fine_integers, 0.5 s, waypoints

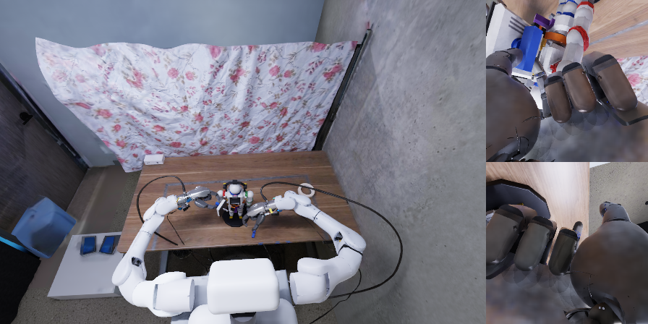R 371 -64 136, -47 22 -86, -70 -68 21, 34, tips -46 -134 237, -47 -179 241, -20 -140 138, -1 -142 133, 16 -149 128. L 459 112 250, -30 -63 -72, 90 -44 1, 9, tips -79 152 209, -80 176 215, -43 152 124, -25 150 119, -8 162 111. Camera -118 13 1284, 65 -4 -76, -6 -100 1
37108,-6384,13560,-27512,12520,8392,3352,-4610,-13397,23658,-4676,-17912,24119,-1962,-13999,13800,-95,-14177,13320,1611,-14925,12802,45901,11165,24972,22029,13618,-8830,943,-7857,15233,20935,-8008,17595,21534,-4285,15245,12395,-2504,15005,11862,-846,16170,11144

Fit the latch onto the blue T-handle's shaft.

38529,-8424,8925,-30590,6853,2053,3265,-4610,-13397,23658,-4676,-17913,24119,-1961,-13997,13802,-95,-14177,13320,1611,-14925,12802,45883,11160,24970,22025,13608,-8831,0,-7897,15167,20966,-7998,17573,21527,-4280,15236,12411,-2503,15004,11865,-846,16170,11144
